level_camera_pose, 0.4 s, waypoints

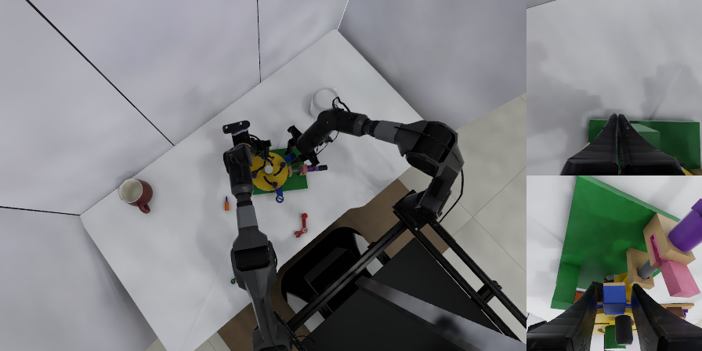R 95 934 251, -43 86 -26, 53 1 -85, 31. L -38 924 291, 13 88 46, 95 -24 18, 0. Camera 1022, 0 98 20, 100 0 0
R524733313457586474553501415031 L490731323513588546595476518000

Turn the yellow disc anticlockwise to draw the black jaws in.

R524733313457586474553501415032 L490732322514588545595476518000
